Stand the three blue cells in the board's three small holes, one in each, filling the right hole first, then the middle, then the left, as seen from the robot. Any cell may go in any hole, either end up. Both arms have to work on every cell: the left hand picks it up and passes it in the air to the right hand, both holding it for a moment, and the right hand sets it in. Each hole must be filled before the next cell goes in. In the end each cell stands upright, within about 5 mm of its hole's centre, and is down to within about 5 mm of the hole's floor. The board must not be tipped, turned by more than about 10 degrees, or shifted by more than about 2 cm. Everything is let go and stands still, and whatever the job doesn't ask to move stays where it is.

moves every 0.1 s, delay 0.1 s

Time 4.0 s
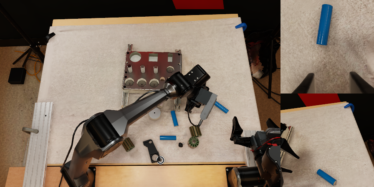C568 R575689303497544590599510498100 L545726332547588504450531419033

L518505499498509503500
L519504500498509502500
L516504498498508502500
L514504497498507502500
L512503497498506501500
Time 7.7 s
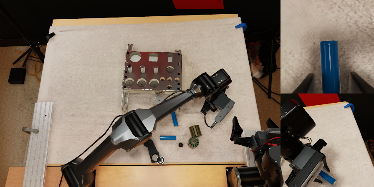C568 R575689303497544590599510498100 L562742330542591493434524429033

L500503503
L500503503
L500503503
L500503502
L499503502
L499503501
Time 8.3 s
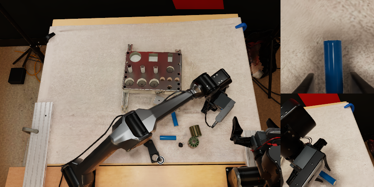C568 R575689303497544590599510498100 L562742331542591494435525428033

L499503501
L499502501
L499502501
L499502501
L499502500
L499502500
L499502500
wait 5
L499501499500500500468
L499501499500500500468
L500500499500500500482
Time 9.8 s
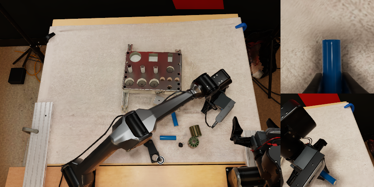C568 R575689303497544590599510498100 L562743331542591495436525428018

L500500499500500500483
L499500499500500500483
L499500500500500500483
hold
hold
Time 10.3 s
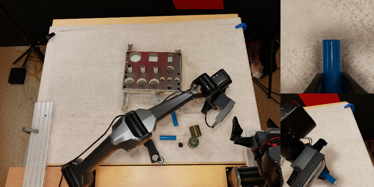C568 R575689303497544590599510498100 L562743331542591495436526428018

hold
hold
R492500506500492499460 L500488499
R484501511499485498460 L500476499
R478501515499480497460 L493463500497496496490
R477500517500479497479 L489452501494492491490
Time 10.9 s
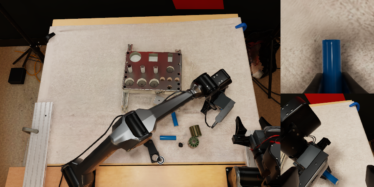C568 R572690305490545589599510506061 L561742331540592494435524427018

R481499514500483497491 L492449501494491487490
R483499514500484497500 L486448506494489484490
R481499514500483497500 L479451507494488482490
R481498513501484497500 L478457506494488484490
R480498513501484497500 L475460507494488483490
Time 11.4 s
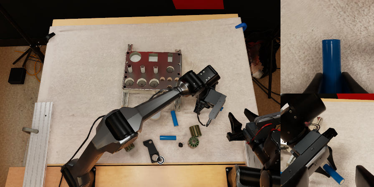C568 R564690311471547583595507529047 L551732329550586492449522417018

R480498514501484497500 L472461506494488483490
R481498513501485498500 L474464505495489483490
R480496513501484498500 L472465506495489483490
R478495514501483497500 L470466506494489482490
R479494513502484497500 L472468506495490484490
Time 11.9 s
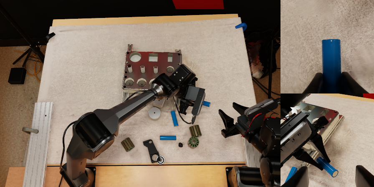C568 R554692317454551573586506550047 L535725330565576495469520407018

R479493514503484497500 L471469506495489483490
R478493514503483498500 L469470506495489483490
R479493513503485498500 L471472505495490484490
R478493513502484498500 L469472506495489484490
R477493514502483498500 L467472506495489483490
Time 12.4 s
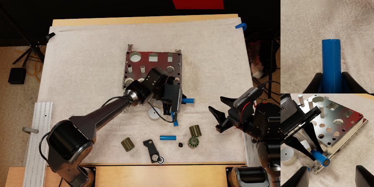C568 R545693321441553561574504567047 L520721330576565501489514402018

R478493513502484498500 L470473506496490484490
R477493513503484498500 L469474507496490484490
R476494514503483498500 L466475506495489484490
R478495513502484498500 L469476506496490485490
R477495513502484498500 L467477506496490485490
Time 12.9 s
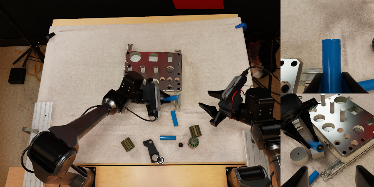C568 R535693326431555546557503582047 L504719330584553509508504400018

R476496512502483498500 L465476506496490484490
R478496511502484499500 L467477505497491485490
R476498512501482499500 L481479505499495489490
R473499513500480498500 L494481505502498493490
R470500513500477497500 L501482505503500495490
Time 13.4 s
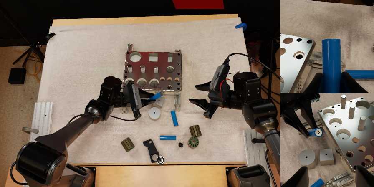C568 R525694331423558529537503593047 L492717331589543517521495402018

R470501513500476497500 L502483504503501496490
R470503512500476498500 L502483504503501496490
R470504511500476498500 L502483504503501496490
R479502507500484499500 L502486504503501497490
R481503505500485499500 L502489504503501498490
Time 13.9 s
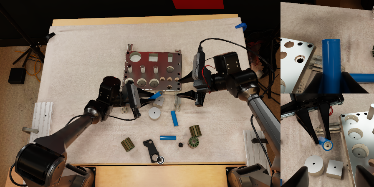C568 R512697336421561504507503600047 L492715331590540517520496402018

R482503504500486499500 L501493503
R481503505500485499500 L501496502
R487501503500490500500
R489501501500491500500
R490502500500492500500
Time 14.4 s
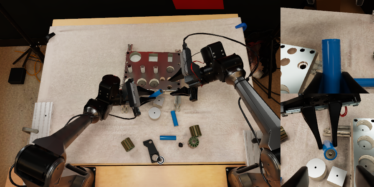C568 R506699337422563492493504600047 L493713332590539517520497402018

R489502500500492500500
R490502500499492500500
R490502500499493500500
R491502500500493500500
R491501500500493500500
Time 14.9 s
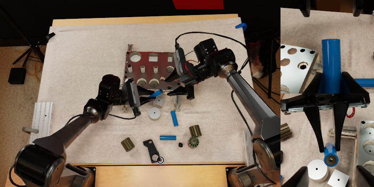C568 R503701337425564483483505598047 L493713332590539517520497402018

R494500500500495501500
R496498500500497501500
R497497500
R497497500
R497497500
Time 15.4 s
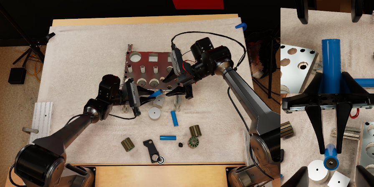C568 R501702337426564481479505598047 L493713332590539517520497402018

R498497500
R498497500
R499498500
hold
hold
hold
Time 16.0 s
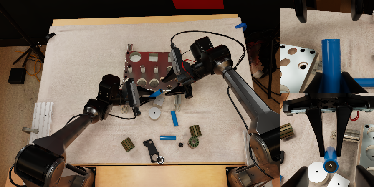C568 R501701337425563480478505597047 L493713332590539517520497402018

R495507498
R490512497
R488516497
R490517497
R494514499
R496513499
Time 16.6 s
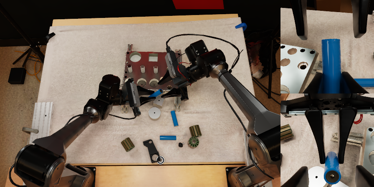C568 R497705335425563479477504597047 L493713332590539517520497402018

R496512499
R496512499
R495513499
R495513499
R497512500
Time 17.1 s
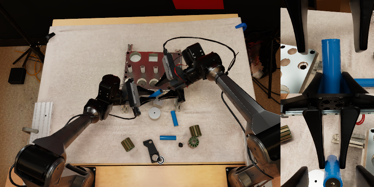C568 R494707335424562479477504597047 L493713332590539517520497402018

R500509501
R502507501
R502507501
R502507501
R502507501
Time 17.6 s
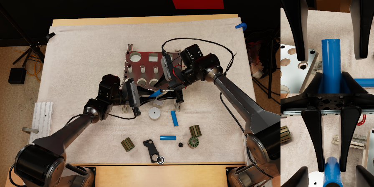C568 R494708335424562479477504597047 L493713332590539517520497402018

R502505500
R501503500
hold
hold
hold
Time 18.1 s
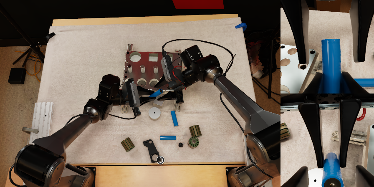C568 R494709335425563480478505597047 L493713332590539517520497402018

hold
R500500500500500500460
R500500500500500500460
R500500500500500500468
R500500500500500500483
R500500500500500500483
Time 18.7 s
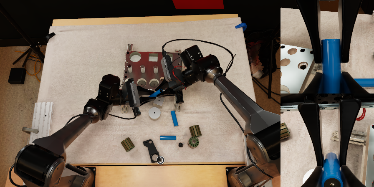C568 R494709335425563480478505597018 L493713332590539517520497402018

R500500500500500500483
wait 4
L500500500500500500528
L500500500500500500528
L500500500500500500522
hold
hold
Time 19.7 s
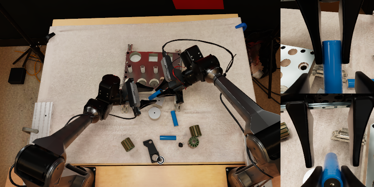C568 R494710335425564480478505597018 L493713332590539517520497402045

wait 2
R504497501 L488496497
R509495502 L478492495
R512499512500503493490 L479496481498502508500
R515502523500506486490 L486505467496504516500
R517504531500508481490 L497515459495506522500
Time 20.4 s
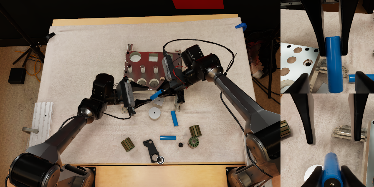C568 R496710336428566480479507598018 L488710330589542518520500402045

R520505532500509478490 L505520459496506524500
R523505530499509477490 L510523462497506525500
R525505529499509477490 L511524464497505525500
R527503527500509477490 L512524466497505525500
R529502526500509477490 L512524467498505525500
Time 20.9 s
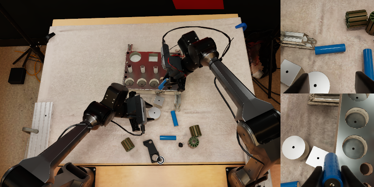C568 R504714350452587488493510599018 L492718313570571507509501400045

R529500523500509478490 L511524470497504524500
R528498519500508481490 L508525474497503522500
R525498515500506484490 L506523478496502518500
R517497509500504489490 L502517486497500512500
R512500506500503494490 L501514488497500510500
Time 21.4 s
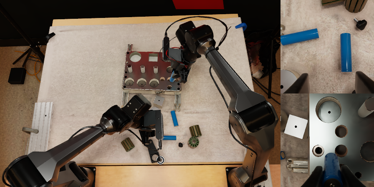C568 R513716357474596491503510599018 L497724304550587502501501400045

R508502504500502497490 L501513490498500510500
R507503504 L501513489498500510500
R507504504 L500512490498500509500
R507504504 L499512491498500508500
R506505504 L500511492498500508500
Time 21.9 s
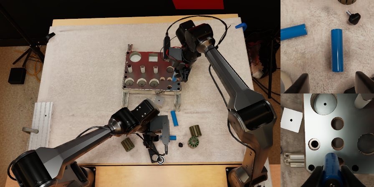C568 R514717358475597491505510599018 L498727301542591500500501400045

R506506504 L500511492498500508500
R506506503 L499510492498500507500
R506504503 L498508494498499505500
R505502502 L497506496498499504500
R505501502 L497505498498499503500
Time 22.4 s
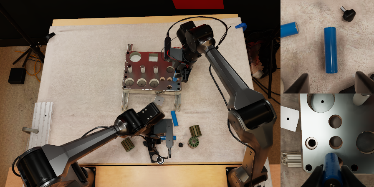C568 R515719358475597491505510599018 L499729299536593499498500400045

R505501502 L497504498499499503500
R505501502 L497504498499499503500
R504500502 L497504498499499503500
R502500501 L498504498
L499503499
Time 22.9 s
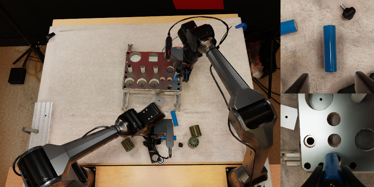C568 R516719359476597491506510599018 L499730298534594499499499400045

hold
hold
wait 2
R501505501 L508509500
R501511501 L517518500
R502511501 L518527501
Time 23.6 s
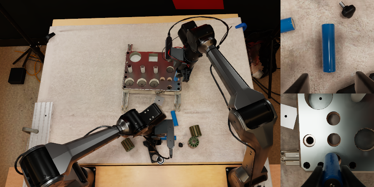C568 R516719359476597492505510599018 L499732298533594498499498400045

R502509500 L516529502500501498500
R501505500 L510521503
R502503501 L506516501
R503503501 L503514499
R505503501 L502512498
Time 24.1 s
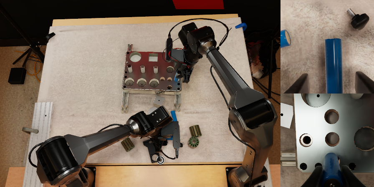C568 R517722359475597492505509599018 L505741299534594498499499400045

R506503501 L500510498
R506502502 L499507497
R506502502 L498504497
R505503502 L498503497
R505505502 L498503497
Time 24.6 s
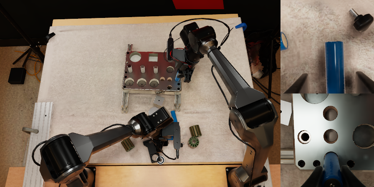C568 R517722360475597492504509599018 L505743299534594498498499400045

R504507501 L498503498
R503509501 L499502498
R501510500500501498490
R499509499502501496490
R499508499502501495490
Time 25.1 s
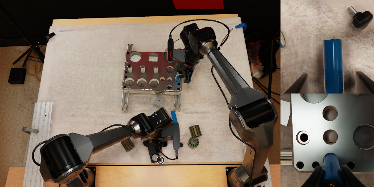C568 R517724360475597492504509600018 L505744299534594498498498400045

R498507499503501494490 L500500499500500500460
R498504499503502493490 L500500500500500500460
R498502499502502495490 L500500500500500500470
R499500499501502497490 L500500500500500500483
L500500500500500500483
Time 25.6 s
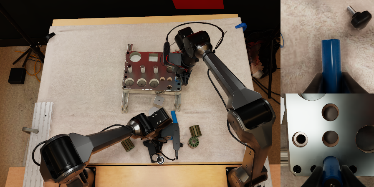C568 R517726359482598495504506600018 L505744298534594497498498400018

L500500500500500500483
hold
R500499499501501499517 L500488500
R500500499500500500517 L500476500
R501500500500500500514 L499462504501498493490
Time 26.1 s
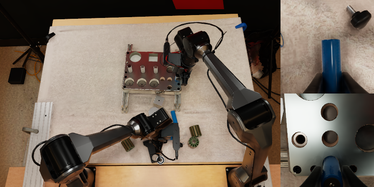C568 R517727359483598496506505600032 L504743298533594497498497400018

L500452509502496485490
R499498500 L501460509502496485490
R499498500 L495465516502495483490
R499499500 L491466522502495482490
L492471521502496484490
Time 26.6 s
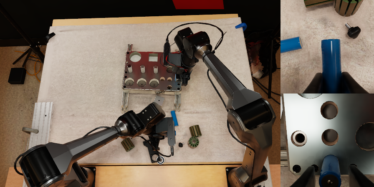C568 R517727359483599496506505600033 L503729301550587500504498400018

R499484500500499503500 L490472525503496482490
R499470500500498507500 L487473529504496481490
R498469500500497507500 L488477526504497484490
R496465496500495512513 L488478529504497483490
R493465492499494516513 L486478532504497481490
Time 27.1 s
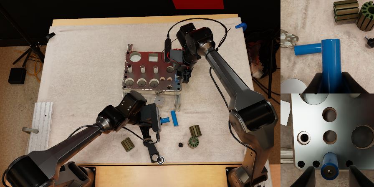C568 R516720360478598496504505600036 L498722310566575505510498401018

R493472492498494515507 L487481527504497483490
R488473487498494517500 L486481530505497482490
R483475481498493518500 L484482533505497481490
R485480482498494516500 L486485529504497484490
R482485478498493517500 L485488530504497484490
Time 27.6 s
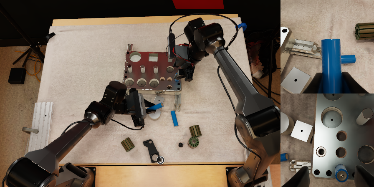C568 R511707354457590491495507600045 L491716323583554513517497401018

R479487476498493518500 L483489533504496482490
R481490480499494516500 L485491528503497485490
R477491477499493518500 L491493518502498490490
R472492473499492520500 L496495508501499496490
R467496469499490523500 L498497503
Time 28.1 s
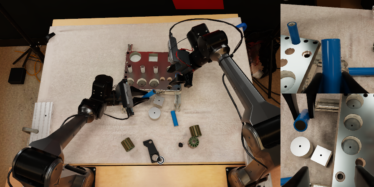C568 R505703346441580487489508599045 L487714332590540517520498402018

R466500471499491523500 L499499502
R474501480499493517500 L499499502
R479506488499496510500 L499499502
R482509494499498505500 L499499501
R484512495499499503500 L499499501
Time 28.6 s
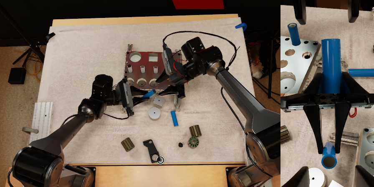C568 R494704337426565481478505598045 L487714332590539517520497402018

R486512496
R489510497
R491510497
R491511497
R491512497
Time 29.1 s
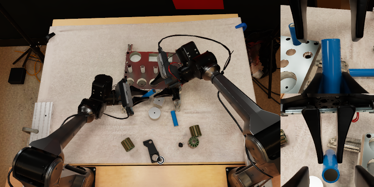C568 R490705336425564481478503598045 L487714332590539518520497402018

R492513497
R492513498
R494512498
R496510499
R498508499
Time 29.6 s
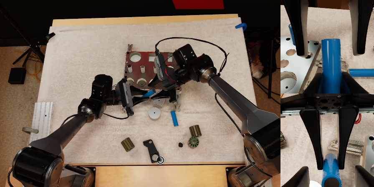C568 R488708336425563481478503597045 L487714332590539518520497402018

R498507499
R498507499
R499507499
R499506499
R499504499
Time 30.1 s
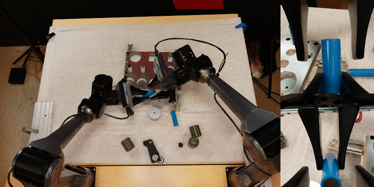C568 R488709336425563480478505597045 L487714332590539518520497402018

hold
hold
hold
hold
R500499500500500500460
R500499500500500500460
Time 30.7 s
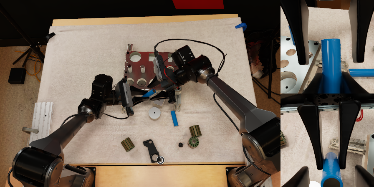C568 R487710335425564480478505597032 L487714332590539518520497402018

R500499500500500500468
R500499500500500500483
R500499500501500500483
R500499500501500500483
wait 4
L500500500500500500528
L500500500500500500528
L500500500500500500522
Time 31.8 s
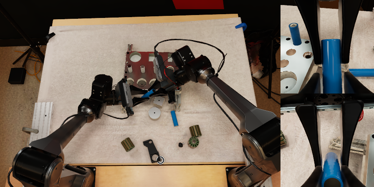C568 R487710335426564480478505597018 L486714332590539518520497402032

hold
R501498501
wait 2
R505496502 L489496498
R509495502 L478491496
R512499512499503493490 L482493489497494502500
